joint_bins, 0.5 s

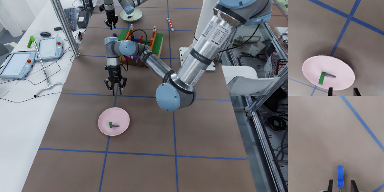R joints 56 -42 60 -79 125 -276, 712 -278 95, 1 0 -100, -66 -75 0, 34. L joints -52 -124 -91 -60 -101 28, 572 471 145, -7 58 -81, -92 -36 -17, 40. Camera 377 1112 1026, 3 -58 -82, -100 -4 0

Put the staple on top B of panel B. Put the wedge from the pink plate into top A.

128 128 128 128 128 128 100 126 130 138 121 133 142 117
